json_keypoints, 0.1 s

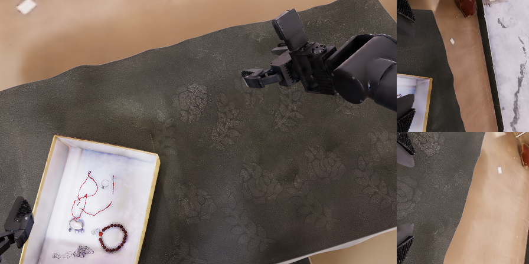R 567 -251 100, 54 32 -78, 40 -91 -10, 82. L 376 334 297, 79 -21 -58, -28 -96 -4, 82. Camera 163 13 1165, 25 -7 -97, -28 -96 0
{"right": {"points": [502.6, -289.1, 193.6, 546.6, -204.3, 105.0, 587.0, -297.3, 94.6]}, "left": {"points": [281.8, 359.2, 366.6, 362.0, 285.2, 295.1, 390.6, 383.4, 298.7]}}

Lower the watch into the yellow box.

{"right": {"points": [488.2, -372.8, 187.4, 520.6, -295.2, 87.7, 567.0, -386.1, 84.3]}}
